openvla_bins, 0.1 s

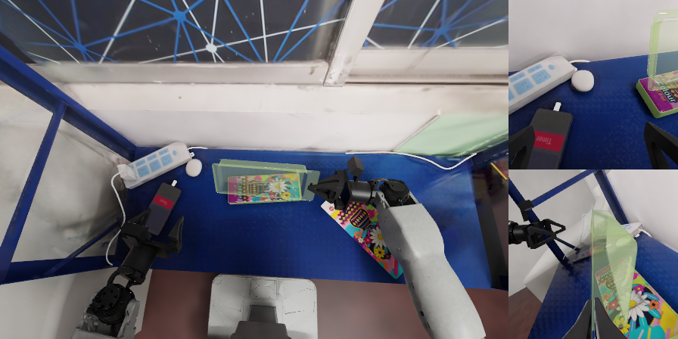R 159 48 661, -99 -10 6, 11 -68 73, 2. L -232 121 626, 24 -72 66, 97 21 -12, 89. Camera 776, -4 -29 -96

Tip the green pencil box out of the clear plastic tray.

124 135 127 113 127 127 0 128 128 128 128 128 128 254
